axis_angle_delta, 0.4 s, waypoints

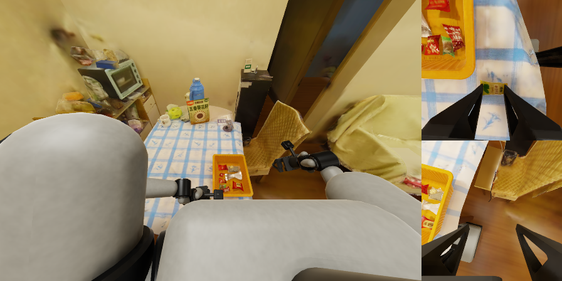R 429 -331 148, 48 13 -87, 26 -97 0, 89. L 257 76 48, 0 -36 -93, -100 2 0, 38. Base. Camera 66 61 711, 69 0 -72, 0 -100 0

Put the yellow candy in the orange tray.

right position: 0.0 0.0 0.0; rotation: 0.49 -0.58 0.65 0.1
left position: 2.5 0.0 7.2; rotation: 0.82 -0.01 0.57 1.0; gripper: 3.4
base: 0.0 0.0 0.1
